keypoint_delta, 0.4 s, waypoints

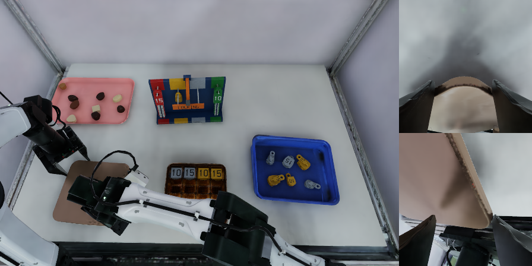R -264 685 119, -33 93 16, 80 37 -48, 65. L -398 696 282, 1 100 0, 73 -1 69, 69. Camera 737, 0 87 49, 100 0 0

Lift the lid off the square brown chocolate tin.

R499501517494482521476496523 L508519488513500470518495478
